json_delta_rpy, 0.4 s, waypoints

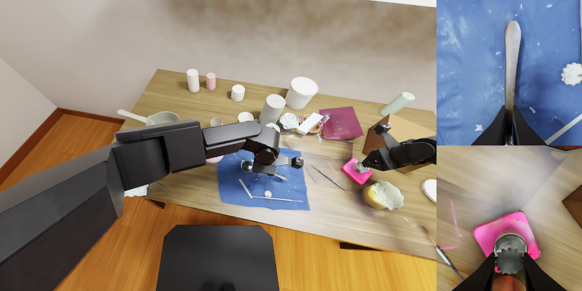R 459 -508 68, 20 6 -98, 24 -97 -1, 29. L 439 -144 38, -4 -19 -98, -96 27 -1, 7. Base. Camera 216 27 579, 51 -2 -86, 1 -100 2

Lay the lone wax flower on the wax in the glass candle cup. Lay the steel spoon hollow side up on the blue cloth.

{"right": {"position": {"x": 0.4, "y": 0.9, "z": -5.9}, "rotation": {"roll": -0.1, "pitch": 0.0, "yaw": -0.3}, "grip": 0.19}, "left": {"position": {"x": 0.8, "y": -2.3, "z": -6.3}, "rotation": {"roll": 0.7, "pitch": -0.2, "yaw": 0.1}, "grip": 0.00}, "base": {"forward": 0.0, "left": 0.0, "turn_left": -0.1}}
